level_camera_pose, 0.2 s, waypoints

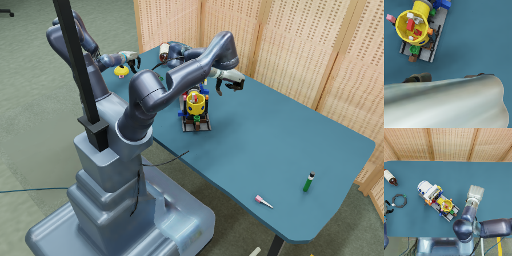R 160 764 1023, -6 96 29, 92 -6 38, 54, tips -13 84 129, -27 129 150, -30 77 98, -43 78 81, -58 81 72. L -273 902 1382, 41 91 7, 15 -14 98, 33, tips -3 90 120, 15 116 148, 17 78 90, 32 83 76, 51 85 69. Camera 994, 1 69 72, 100 -1 0
R540691506494596529592494538054t500500500i500500500m500500500r500500500l500500500 L432725596541591507515486598033t500500500i500500500m500500500r500500500l500500500

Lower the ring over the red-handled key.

R544689503494596527591494541060t500501499 L432726597539592507511488599032
